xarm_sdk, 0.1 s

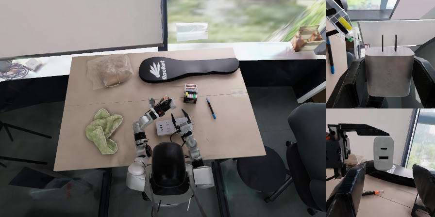R 327 -62 157, 89 38 26, 35 -92 17, 56. L 386 -28 171, 53 -84 15, -7 14 99, 48. Camera -29 13 1066, 39 0 -92, -4 -100 -2
right.set_servo_cartesian([327.1, -62.0, 157.2, 33.7, -71.8, 168.4])
right.set_gripper_position(582)
left.set_servo_cartesian([386.5, -28.2, 170.6, 81.2, 0.9, 32.0])
left.set_gripper_position(502)

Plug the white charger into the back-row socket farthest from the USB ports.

right.set_servo_cartesian([326.3, -60.8, 159.6, 33.1, -71.5, 169.0])
right.set_gripper_position(583)
left.set_servo_cartesian([384.6, -31.1, 174.8, 80.6, 0.5, 31.5])
left.set_gripper_position(45)
